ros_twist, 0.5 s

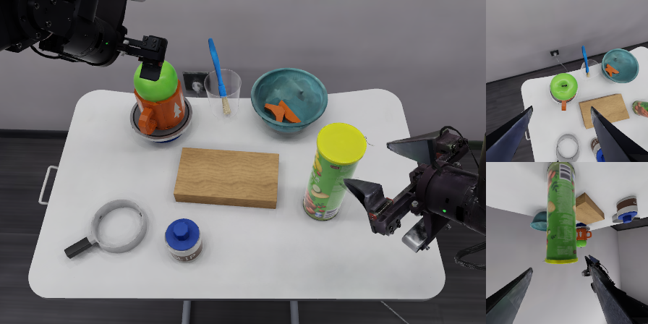R 266 -201 220, 66 55 -51, -64 76 0, 87. L 455 157 238, 55 -19 -82, -30 -95 1, 87. Camera -33 -27 708, 53 1 -85, 0 -100 -1

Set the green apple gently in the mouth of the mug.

right_twist: {linear: {x: 0.000, y: 0.000, z: 0.000}, angular: {x: 0.00, y: 0.00, z: 0.00}}
right_gripper: {position: 0.088}
left_twist: {linear: {x: 0.001, y: 0.000, z: -0.002}, angular: {x: 0.00, y: 0.00, z: 0.00}}
left_gripper: {position: 0.088}
